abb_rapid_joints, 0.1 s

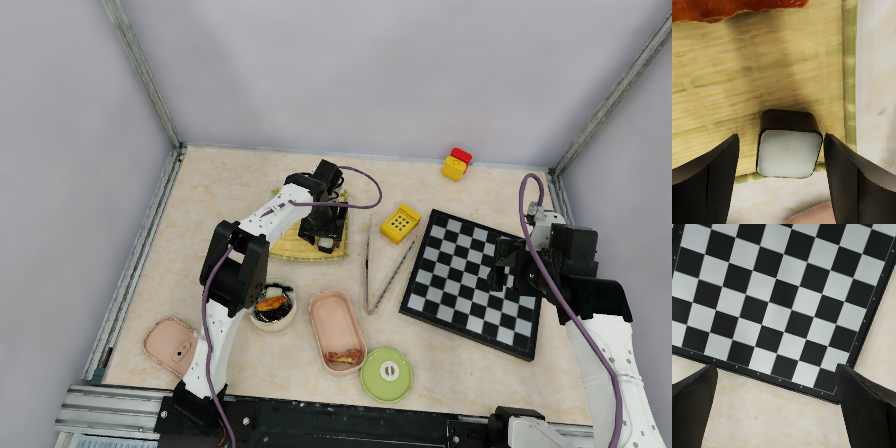R joints -1 65 65 -49 -1 -2, 286 -308 204, 64 1 -77, 1 -100 -1, 86. L joints -24 132 110 -52 6 -17, 434 91 32, 21 -20 -96, -14 -97 17, 63. Camera -81 45 943, 53 2 -85, 8 -100 2
T_ROB_R: MoveAbsJ [-1.4,65.4,64.7,-49.0,-0.9,-1.7], vmax, fine, tool0;
T_ROB_R: g_MoveTo 86.4;
T_ROB_L: MoveAbsJ [-23.5,132.4,110.4,-51.6,5.6,-17.2], vmax, fine, tool0;
T_ROB_L: g_MoveTo 62.6;

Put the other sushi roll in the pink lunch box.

T_ROB_L: g_MoveTo 58.7;
